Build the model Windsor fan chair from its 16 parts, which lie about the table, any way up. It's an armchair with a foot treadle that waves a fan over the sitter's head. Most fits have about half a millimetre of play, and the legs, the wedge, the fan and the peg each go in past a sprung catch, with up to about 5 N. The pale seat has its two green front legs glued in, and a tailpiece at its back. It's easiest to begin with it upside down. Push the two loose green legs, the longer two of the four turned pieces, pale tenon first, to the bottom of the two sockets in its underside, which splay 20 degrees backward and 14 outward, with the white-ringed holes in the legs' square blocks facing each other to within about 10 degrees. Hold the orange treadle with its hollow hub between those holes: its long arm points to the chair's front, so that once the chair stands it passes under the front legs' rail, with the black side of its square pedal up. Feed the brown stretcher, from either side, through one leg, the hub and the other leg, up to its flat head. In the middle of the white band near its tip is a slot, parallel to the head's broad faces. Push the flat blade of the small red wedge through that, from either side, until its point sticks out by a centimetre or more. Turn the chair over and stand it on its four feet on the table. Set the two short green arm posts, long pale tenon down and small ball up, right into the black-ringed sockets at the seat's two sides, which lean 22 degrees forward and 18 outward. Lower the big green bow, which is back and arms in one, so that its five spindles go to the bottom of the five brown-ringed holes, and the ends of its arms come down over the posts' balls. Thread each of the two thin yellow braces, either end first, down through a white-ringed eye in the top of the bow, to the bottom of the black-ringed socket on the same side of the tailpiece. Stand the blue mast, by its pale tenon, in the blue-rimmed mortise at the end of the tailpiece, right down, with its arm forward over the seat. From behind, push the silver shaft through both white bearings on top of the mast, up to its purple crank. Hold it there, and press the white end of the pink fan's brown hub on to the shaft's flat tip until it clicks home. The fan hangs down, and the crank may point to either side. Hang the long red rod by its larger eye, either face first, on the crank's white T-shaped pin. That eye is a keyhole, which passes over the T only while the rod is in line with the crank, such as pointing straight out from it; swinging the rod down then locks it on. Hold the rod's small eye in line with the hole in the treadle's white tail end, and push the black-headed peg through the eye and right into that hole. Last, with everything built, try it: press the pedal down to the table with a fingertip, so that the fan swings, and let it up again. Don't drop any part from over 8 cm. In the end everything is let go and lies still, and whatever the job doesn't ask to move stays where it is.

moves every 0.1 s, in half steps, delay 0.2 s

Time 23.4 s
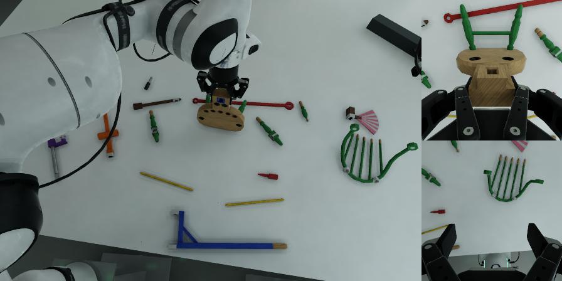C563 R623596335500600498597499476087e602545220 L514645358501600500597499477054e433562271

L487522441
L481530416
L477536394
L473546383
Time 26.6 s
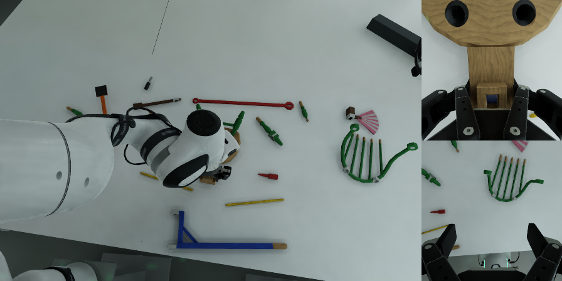C563 R623596335500600498597499476087e602545220 L504687312503600499597497478054e426553256

L493520497503502506490
L491518497501502506490
L491518497501502506490
L493516497
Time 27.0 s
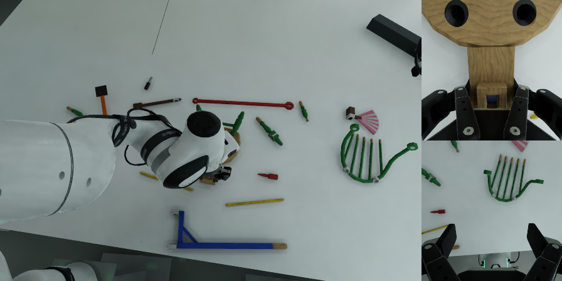C563 R623596335500600498597499476087e602545220 L504688311503600499597497478054e426553256

L496512499
L496508499
hold
hold
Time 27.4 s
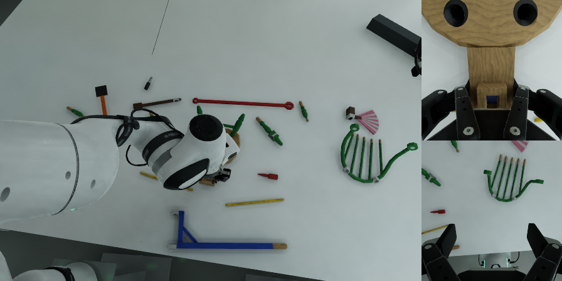C563 R623596335500600498597499476087e602545220 L503690311501600500597499477054e427553257

hold
L500500500500500500516
L500500500500500500516
L500500500500500500516
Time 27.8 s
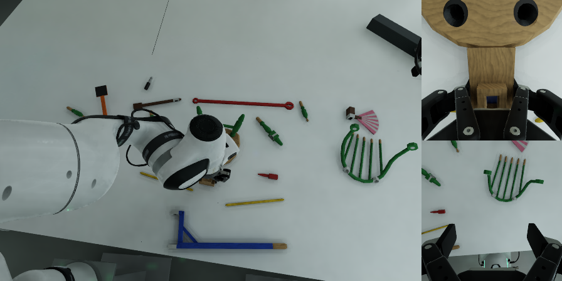C563 R623596335500600498597499476087e602545220 L503690311501600500597499477054e427553257

L500498500500500500510
hold
L502496500
L502496500
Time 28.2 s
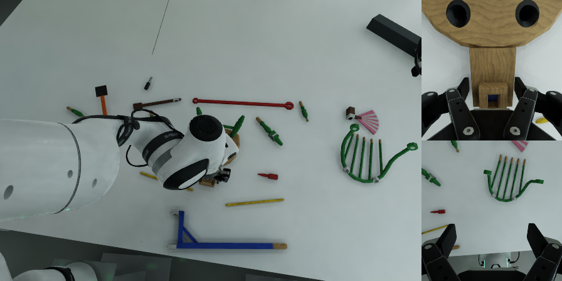C563 R623596335500600498597499476087e602545220 L503691311501600500597499478070e427553257

L502496502
L502496502
L502496502
L502496502
L502496502
L502496502
L502496502
L502496502
L500496502
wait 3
L500494500
L498488500
L498474498
L498462498
L492444501
L488432504
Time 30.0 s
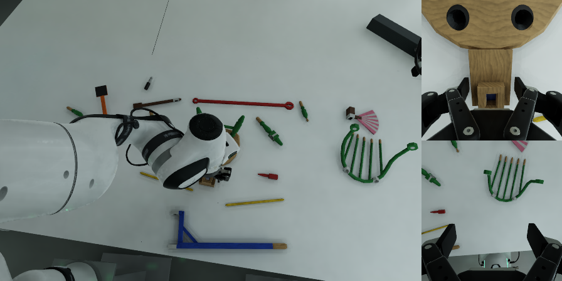C563 R623596335500600498597499476087e602545220 L504689312502600501597498477070e426553257

L467424521498500502492
L445424539498500502492
L428438556500496502485
L419452563502490502493
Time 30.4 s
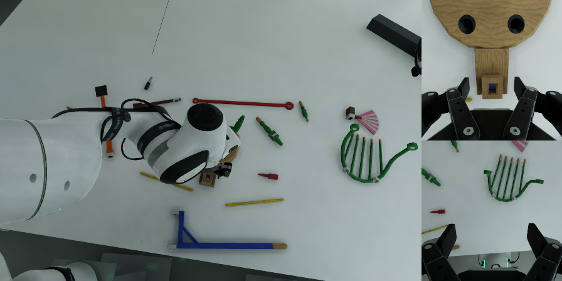C563 R623596335500600498597499476087e602545220 L502679313501600501597499477065e422551254

L417466562505488503493
L438482540503490504500
L437490534505486503494
L433494537507482503494
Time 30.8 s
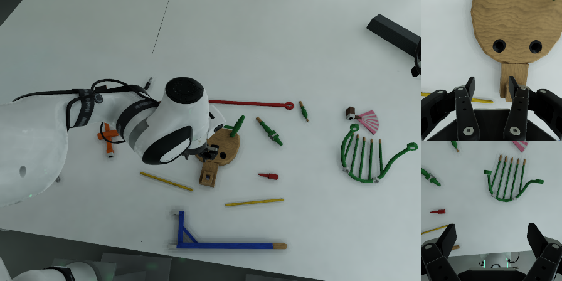C563 R623596335500600498597499476087e602545220 L493671324501600503598500481054e416548251

L422494547511476504495
L435494535509478503500
L435498539510476500500
L436502541512474498500
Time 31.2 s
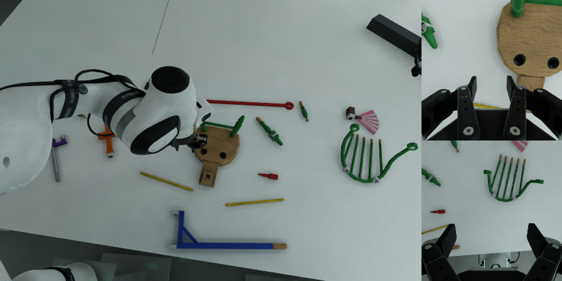C563 R623596335500600498597499476087e602545220 L484669331498600507599503488048e413548251

L427504550514470500500
L441506536512476498500
L439510538512474498500
L438514540512472498500
